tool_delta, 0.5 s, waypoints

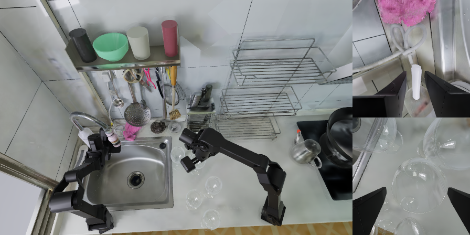R 90 821 324, -3 100 7, 84 -1 54, 86. L -403 903 496, -9 54 83, -20 81 -55, 25. Camera 976, -2 82 57, 100 2 0

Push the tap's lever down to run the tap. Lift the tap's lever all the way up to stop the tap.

R507501518500500500499 L498516513500500500501
